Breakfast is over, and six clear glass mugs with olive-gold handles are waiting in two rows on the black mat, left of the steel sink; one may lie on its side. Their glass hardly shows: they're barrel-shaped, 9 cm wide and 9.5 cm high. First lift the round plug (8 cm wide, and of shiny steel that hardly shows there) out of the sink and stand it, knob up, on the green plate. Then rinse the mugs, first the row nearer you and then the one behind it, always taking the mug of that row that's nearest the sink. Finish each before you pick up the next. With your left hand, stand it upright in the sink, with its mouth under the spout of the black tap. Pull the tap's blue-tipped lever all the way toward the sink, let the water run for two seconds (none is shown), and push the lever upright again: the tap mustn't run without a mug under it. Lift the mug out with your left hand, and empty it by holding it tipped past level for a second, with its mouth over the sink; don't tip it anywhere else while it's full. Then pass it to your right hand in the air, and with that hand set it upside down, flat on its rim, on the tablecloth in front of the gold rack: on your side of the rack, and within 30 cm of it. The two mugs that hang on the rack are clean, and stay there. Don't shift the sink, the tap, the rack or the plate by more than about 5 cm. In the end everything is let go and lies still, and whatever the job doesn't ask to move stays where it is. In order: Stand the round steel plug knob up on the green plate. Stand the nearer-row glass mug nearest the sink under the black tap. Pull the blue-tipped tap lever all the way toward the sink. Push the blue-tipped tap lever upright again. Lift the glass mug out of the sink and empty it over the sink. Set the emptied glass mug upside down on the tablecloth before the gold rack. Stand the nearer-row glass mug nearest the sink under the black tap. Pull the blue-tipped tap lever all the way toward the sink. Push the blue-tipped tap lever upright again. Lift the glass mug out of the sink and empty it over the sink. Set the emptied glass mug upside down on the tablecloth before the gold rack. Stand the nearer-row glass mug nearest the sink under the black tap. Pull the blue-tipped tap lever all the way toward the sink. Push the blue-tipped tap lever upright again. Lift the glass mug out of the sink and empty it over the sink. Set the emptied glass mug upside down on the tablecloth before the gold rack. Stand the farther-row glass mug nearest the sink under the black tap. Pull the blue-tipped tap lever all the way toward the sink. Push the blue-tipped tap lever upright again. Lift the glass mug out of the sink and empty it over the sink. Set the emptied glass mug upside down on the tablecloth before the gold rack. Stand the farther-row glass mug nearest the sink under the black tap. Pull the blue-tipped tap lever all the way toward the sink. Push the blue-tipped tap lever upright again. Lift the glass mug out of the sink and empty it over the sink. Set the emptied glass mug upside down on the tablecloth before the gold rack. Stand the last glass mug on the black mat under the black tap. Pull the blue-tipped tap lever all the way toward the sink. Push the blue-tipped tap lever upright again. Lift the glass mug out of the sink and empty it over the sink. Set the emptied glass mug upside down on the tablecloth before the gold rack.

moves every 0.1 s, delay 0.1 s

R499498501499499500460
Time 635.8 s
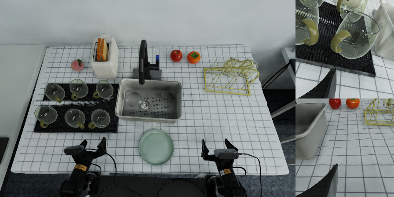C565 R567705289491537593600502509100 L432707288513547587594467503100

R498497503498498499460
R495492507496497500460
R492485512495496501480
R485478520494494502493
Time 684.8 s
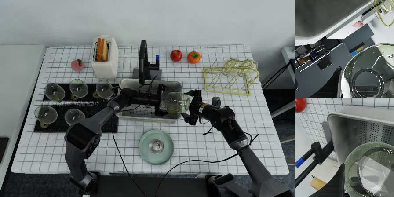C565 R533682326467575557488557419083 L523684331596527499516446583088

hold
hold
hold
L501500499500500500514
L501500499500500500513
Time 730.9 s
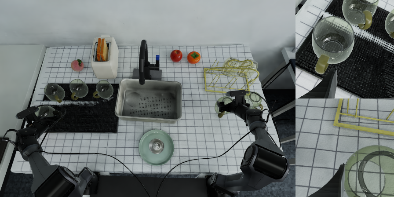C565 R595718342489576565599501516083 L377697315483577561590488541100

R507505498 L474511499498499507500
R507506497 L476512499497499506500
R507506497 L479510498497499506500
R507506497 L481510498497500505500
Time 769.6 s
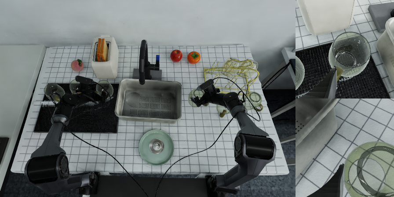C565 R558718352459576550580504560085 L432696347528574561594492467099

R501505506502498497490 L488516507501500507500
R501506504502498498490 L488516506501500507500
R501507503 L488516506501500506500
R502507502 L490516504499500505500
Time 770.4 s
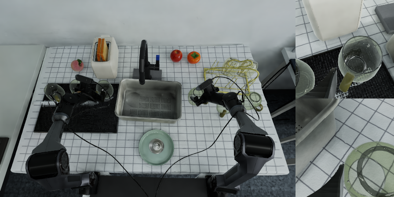C565 R558718354459575552578501562085 L430698350524573564594499465099

R502506500 L494514499497499503500
R502506500 L495512499498499502500
R502506500 L496509498
R501506500 L498505499
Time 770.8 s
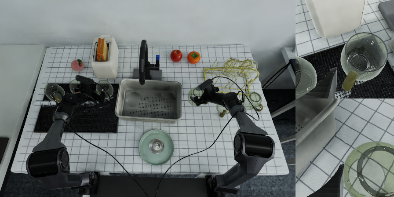C565 R558718354459575552578501562085 L428700350522574564594501466099

R502505500
R502505500
R502505499
R501504499
R501505499
R501504499
R501504499
R502504499
R502504499
R501504499
R501504499499500499516
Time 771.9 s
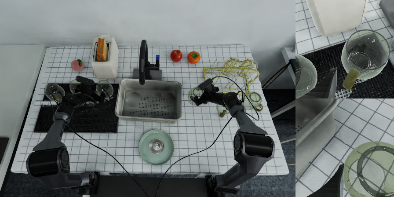C565 R558718354459575552578500562085 L428701350522574563594501466099

R501504499499500499516
R501504499499500499513
R498495498
R497489500
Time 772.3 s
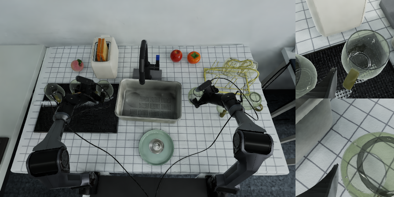C565 R559722354461577550578499562099 L428701350522574563594501466099

R497490500
R498488499 L501503503
R498488498 L502506506
R500480496 L505515515
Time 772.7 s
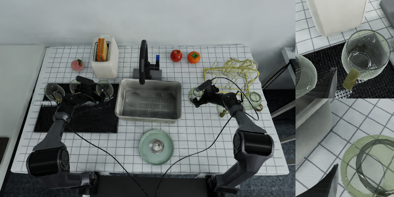C565 R559721354461577551578498562099 L428702350522574563594501467099

R501473494 L508521523
R503463492498501504500 L510521526501500500500
R506456492498504506500 L510519525
R506463494498504505500 L508511519
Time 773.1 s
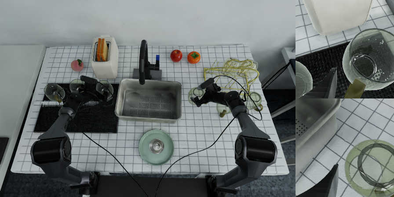C565 R559712352459576550578501562099 L429710356521575562595500468099

R505463494495507507500 L508509517
R504460493493509510500 L508508517
R501460493490513514500 L507506514
R498463494488514516500 L506504511
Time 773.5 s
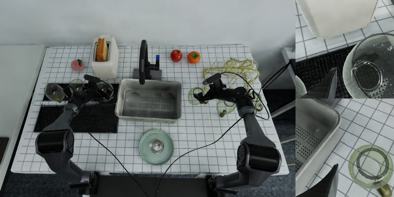C565 R560700350457575550582511555099 L431715361521575563595500468099

R493471496486515517500 L505500507
R490475497486515517500 L505497506
R487480499486515517500 L504495504502501500460
R483483501486514517500 L504495504501501500460
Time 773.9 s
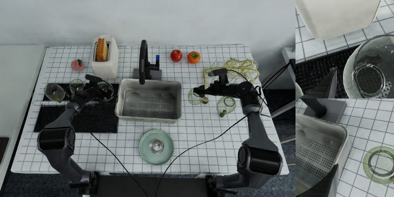C565 R557691349451573547586534538099 L431717362521575563595500468094

R479486503486513517460 L504495503501501501460
R476489505485512518460 L504495503501501500460
R475492506484513519460 L503491503502501500460
R474492507484513519473 L502487503
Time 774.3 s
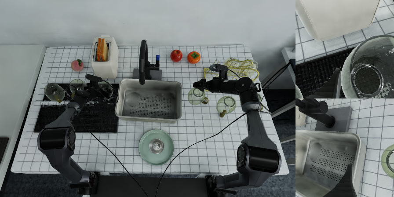C565 R552686350445570545583553518058 L432717363521575563595501468089

R474492507484513519486 L500475501503500501490
R474491507485513518500 L499463499504499501490
R478492507486511517500 L500450496506499501490
R480493506487510515500 L500443493507498501490
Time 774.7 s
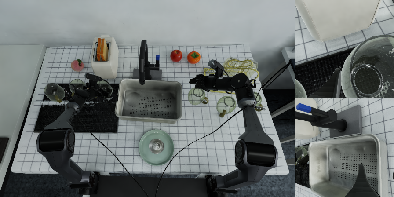C565 R544684353438566543572570496038 L431713362519575563595502469089

R483493506489508514500 L501444492507498501490
R484493506489508513500 L506447488508498501490
R484493506489508513500 L510448486508498501490
R484493506489508513500 L513451484508498501490
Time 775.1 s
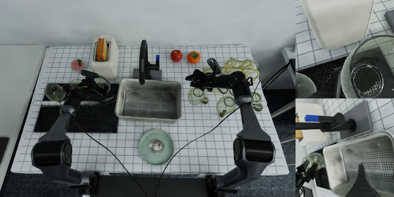C565 R539682355434562543560578480038 L432699359517572567595505470089

R484493507489508513500 L519458482507498500490
R484492508488509514500 L525464480507498499490
R485493508489508512500 L524470482506499499490
R486493508489508513500 L527474483507499498490
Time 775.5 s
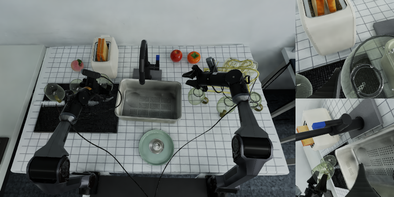C565 R535680358430557543546582466038 L439688353517568571596506471089

R485492510488509514500 L531475484508500498490
R487493509490507512500 L527478488508500498490
R487493510489508513500 L529480490509501497490
R487493512488509515500 L532482490510501496490
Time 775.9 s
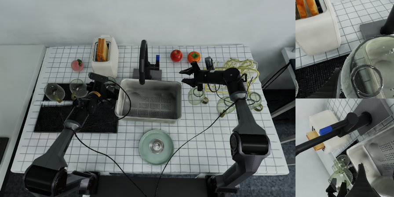C565 R531678360427553543531582453038 L449685347518567572595506470089

R489494511490507512500 L527483492509501496490
R489495513489508513500 L529486492508502495490
R488494515488509515500 L533488491508504494490
R490495513490507512500 L527488493508504494490
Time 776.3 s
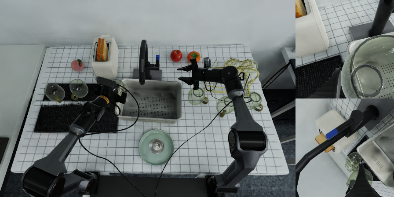C565 R528677363424548543516579441038 L459685343521564574595504469089

R490495515490508512500 L528494495507504494490
R490495517489509514500 L532499495505505495490
R492495515490508512500 L528498497505504495490
R492496515490507512500 L527508500502505496490
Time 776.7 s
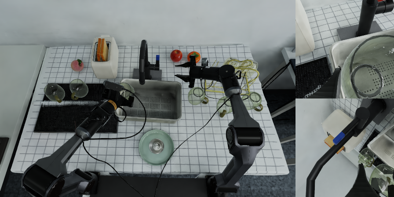C565 R525676367421543545500572431038 L468687339526562574594502465089

R492496516490508512500 L527517502499504497490
R492496516490508512500 L527520502498505498490
R492496516490508512500 L526524504497503499490
R493496516491507512500 L525525507497502500490
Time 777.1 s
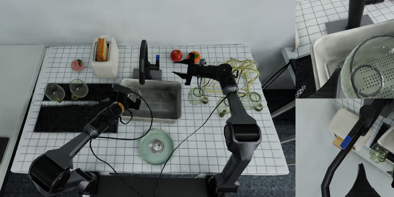C565 R523676371420538547486564424038 L475695339529565570593500462089

R493496517491507513500 L525527509496501500490
R495496513493506510500 L520514508
R495496513493506510500 L518511509499500499490
R494496512492506510500 L517511509499500500490
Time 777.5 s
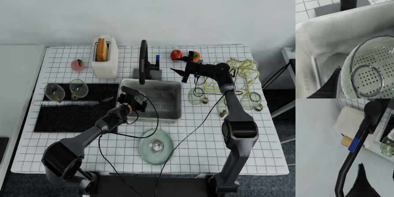C565 R521676375420533549474554420038 L481707340527571565593500462089

R494496512492506510500 L516511510499499501490
R495496511493505508500 L512510508499499501490
R496496509495504506500 L508505507
R497496509496503506500 L506502506501499501490
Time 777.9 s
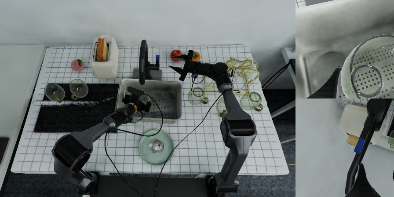C565 R520676378420531551465545418038 L485714342525574563593500463089

R497497508496503506500 L506500506501499501490
R497498508496503506500 L506499506
R497498508496503506500 L505498506501499500490
R497497507497503506500 L505498506501498500490
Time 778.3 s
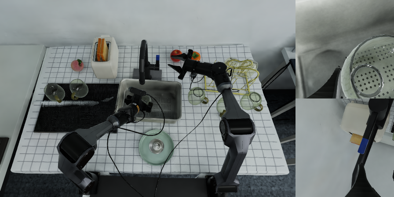C565 R519675380420529552461540417038 L487717343524575562593501464089

R497497507497503505500 L504497506
R497497507497503505500 L503497504
R497497507496503505500 L502498503
R498497506497502504500 L501498503
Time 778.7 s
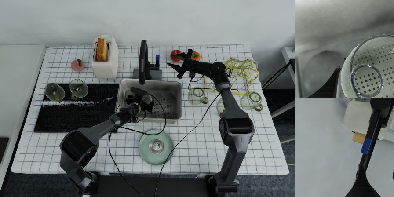C565 R519675381420527554457537417038 L488718344523575562594500465089

R499497504499501503500 L500498502
R499498503 L500498502
R499498503 L500497502
R500499503 L500497501
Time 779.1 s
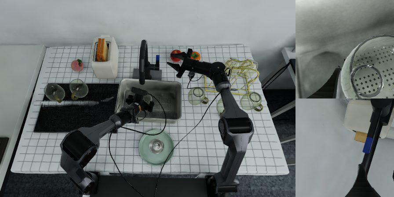C565 R519675382420526554455534417038 L488718344523575562594500465089

R500499502 L500498501
L500498501
L500498501
L500498501
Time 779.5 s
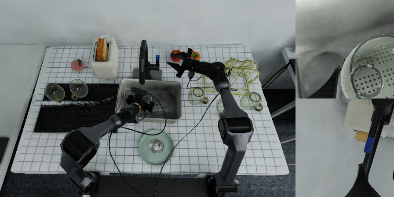C565 R518675382420526554455533417038 L489718344523575563594501465089

L500498501
L499498501
hold
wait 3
L500499501500500500514
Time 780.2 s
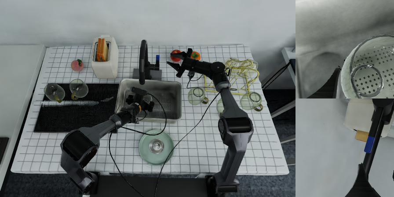C565 R518675383420525554455534417038 L489718344523575563594501465089

L500499501500500500512
R496503503 L499495497500500500510
R492506505 L496494492
R482513511 L494486485
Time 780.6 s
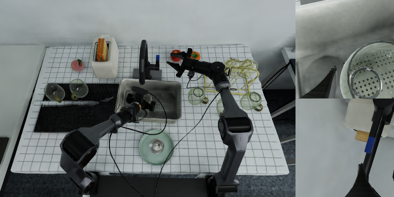C565 R518675383420525554455534418038 L489716345524573564593501464099

R473519515 L493481478
R469518517 L493485477497500502500
R469516517 L494492480497500502500
R472511511 L495501486497500502500
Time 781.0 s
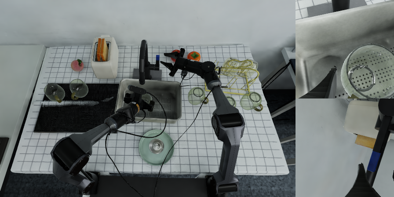C565 R510681388420525554455535418038 L488707341524572565594501465099

R475510505500500499500 L497507490497500502500
R482510493505498494500 L497509492497500502500
R487511485510497490500 L498509493
R492512479515495486500 L498509493
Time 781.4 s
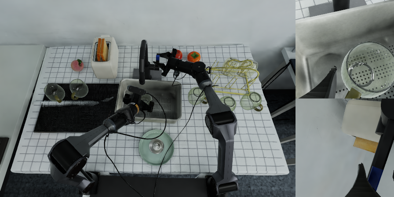C565 R502685390420526555456538418038 L487706339523573564594501465099

R492511474517492485500 L498509494
R491513470518489484500 L498507495
R490516468518488483500 L499504497
R490519470516488484500 L500502498
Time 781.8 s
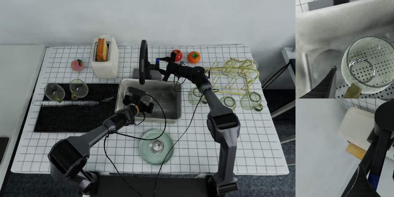C565 R502688385422529556468559426038 L486707338522574563594502465099

R490518473514488486500
R491516477512490489500
R493513481510491490500
R495510485509492492500
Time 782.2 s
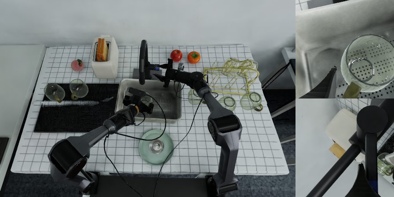C565 R501693379422533553486573433038 L487708338522575563594502465099

R496509486508493493500
R496510486507493493500
R496509487505494494500
R496508487505494494500
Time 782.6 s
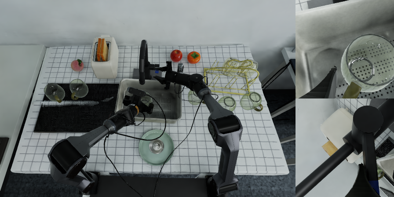C565 R501695377422534552495580440038 L486708338522575563594502465099

R496509487504494494500
R496508488503495496500
R496506489501496497500
R495505489500497498500
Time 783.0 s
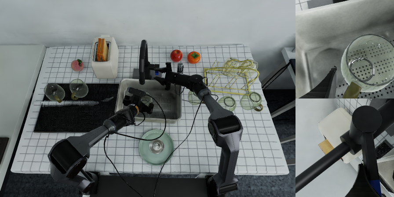C565 R501696376422535552500583444038 L486708338522575563594502465099

R495505490499497499500
R495504490499497499500
R496504490499497499500
R496503491499497499500
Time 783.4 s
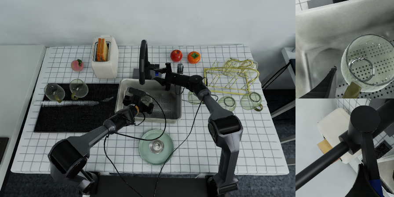C565 R501697375422535552501583444038 L486708338522575563594502465099

R496502493
R496503494
R497502495
R497502495
R497502496
R497502496
R498502497
R498502497
R498502497
R498502497
R498502498
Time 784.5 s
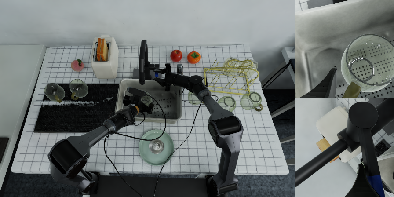C565 R500697374422536551502583445038 L487708338522575563594502465099

R498502498
R498502498
R498502498
R499502498
R499502498
R498502498
R498502498
R499502498
R498502498
R498502498
R498502498
R498502498
R498502498
R499502498
R498502498
R498502498
R499502498
R498502498
R498502498
R498502498
R498502498
R498502498
R498502498
R498502498
R498502498
R498498501
R498495503
R498487510498500501500
R499479518498502503500
R504473527494507507500
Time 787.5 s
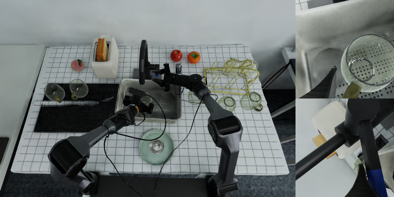C565 R497696372419538545506582442038 L487708338522575563594502465099

R511468536491513511500
R516466540489517513500
R519468542487519515500
R521471542486519516500
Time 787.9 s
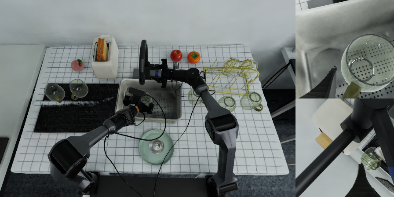C565 R494691376417537542497572431038 L487708338522575563594502465099

R523472544486519517500
R525473546486520517500 L501503503
R527473547486520518500 L502507506
R528476546487520516500 L504512511
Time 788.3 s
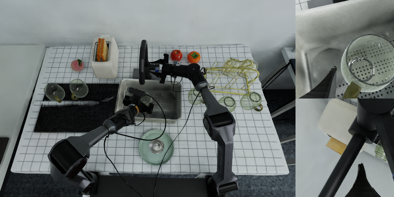C565 R495688381416533542481554418038 L486708338522575563594502465099

R528479543490519514500 L505515515
R528481540492517512500 L506514517
R527483536497515509500 L505507513
R527484533500514507500 L505505512
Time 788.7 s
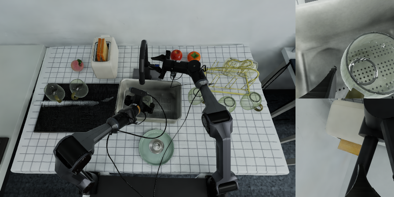C565 R495687386416531544468537413038 L487713340521576562594503465099

R527484531502513506500 L505505512
R527484531502513506500 L506506512
R527482530502513506500 L505506512
R527482530502513506500 L504505511
